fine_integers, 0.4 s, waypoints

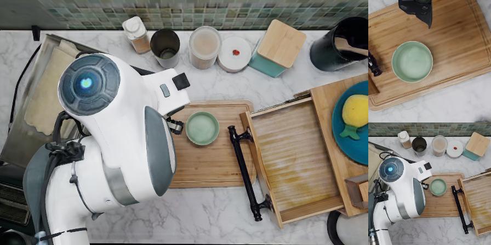R 529 101 299, -5 -10 -99, 33 94 -11, 71. Camera 506 33 946, 4 2 -100, 0 -100 -2
52924,10137,29927,-5300,-30605,1694,7131

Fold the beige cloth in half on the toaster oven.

52127,25197,30328,6036,-31148,2228,5774
